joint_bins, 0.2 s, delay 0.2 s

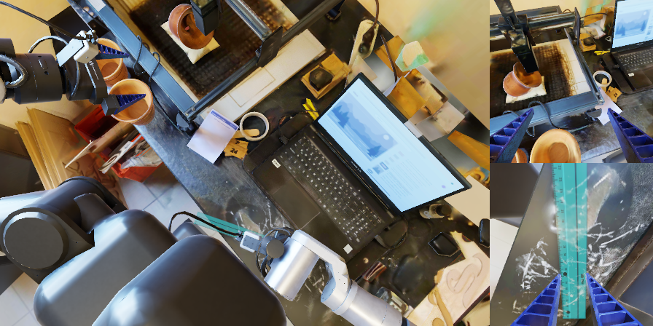R joints -61 -50 77 -136 -57 85 -104, 191 -103 50, -4 10 -99, 92 39 0, 35. L joints 65 50 69 -130 125 52 135, 246 412 302, 75 -31 -58, -38 -93 1, 103. Camera 185 14 981, 12 12 -99, 68 -73 0

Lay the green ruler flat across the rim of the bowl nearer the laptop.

128 113 122 129 114 125 118 0 128 128 128 128 128 128 128 255
